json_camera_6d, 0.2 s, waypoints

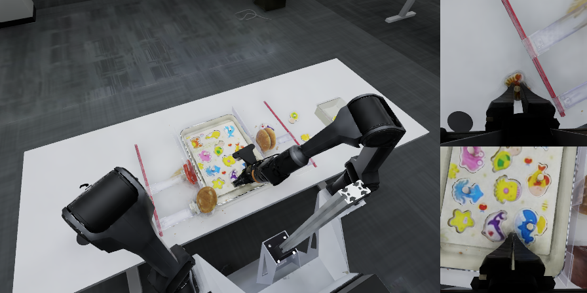R 98 108 807, -18 28 94, 84 -45 30, 0. L -288 214 743, 1 38 92, 100 7 -4, 11. Camera 748, 0 -57 -82
{"right": {"position": [0.098, 0.108, 0.807], "rotation": [-0.504, -0.849, 0.159, 0.844, -0.445, 0.298], "gripper": 0.000}, "left": {"position": [-0.288, 0.214, 0.743], "rotation": [0.082, -0.921, 0.380, 0.997, 0.074, -0.036], "gripper": 0.011}}

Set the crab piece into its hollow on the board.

{"right": {"position": [0.099, 0.110, 0.809], "rotation": [-0.504, -0.845, 0.176, 0.847, -0.445, 0.291], "gripper": 0.000}, "left": {"position": [-0.280, 0.199, 0.722], "rotation": [0.085, -0.915, 0.394, 0.996, 0.068, -0.057], "gripper": 0.000}}
